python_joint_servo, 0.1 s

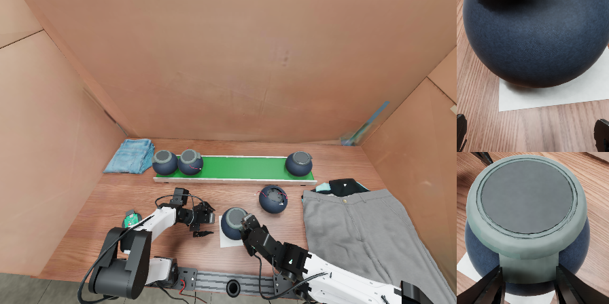R joints 63 50 21 -17 17 17, 165 -37 110, 58 46 -67, 62 -78 1, 38. L joints -2 80 29 -26 48 83, 210 110 63, 11 -76 -64, -99 -3 -14, 93. Camera -46 13 850, 64 5 -76, 6 -100 -1
right.servo_j([1.100, 0.874, 0.373, -0.290, 0.301, 0.296])
right.gripper.move(0.038)
left.servo_j([-0.041, 1.397, 0.506, -0.448, 0.846, 1.440])
left.gripper.move(0.093)

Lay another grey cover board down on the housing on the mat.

right.servo_j([1.104, 0.890, 0.368, -0.281, 0.306, 0.297])
right.gripper.move(0.023)
left.gripper.move(0.094)
